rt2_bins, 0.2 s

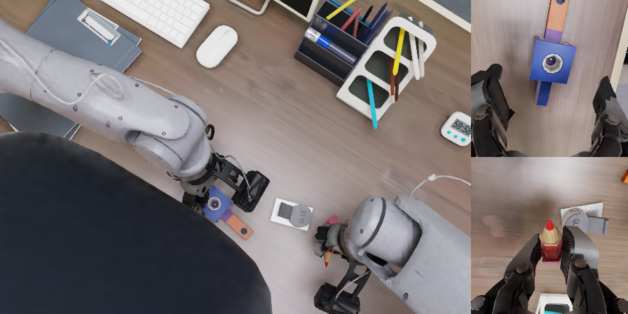R 271 -204 136, -16 6 -98, -16 98 9, 21. L 234 34 108, -14 -34 -93, -99 -4 16, 87. Camera 194 -44 967, 15 9 -98, 54 -84 0

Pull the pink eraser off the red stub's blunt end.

0 128 128 128 128 128 128 255 133 130 133 122 145 152 148
